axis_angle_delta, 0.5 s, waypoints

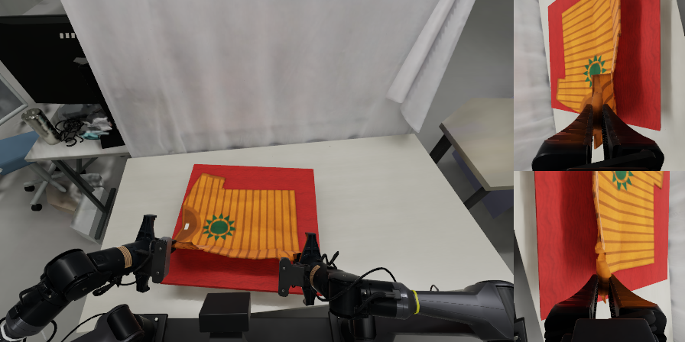R 140 -141 215, 57 24 -79, 82 -7 57, 12. L 151 175 295, 53 -38 -76, -78 12 -61, 11. Camera -100 -50 889, 63 1 -78, -1 -100 -3

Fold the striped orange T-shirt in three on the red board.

right position: -2.5 -0.3 -3.2; rotation: 0.53 -0.02 0.85 3.5; gripper: 0.0
left position: -1.2 0.2 -3.4; rotation: 0.50 0.86 -0.07 5.0; gripper: 0.0
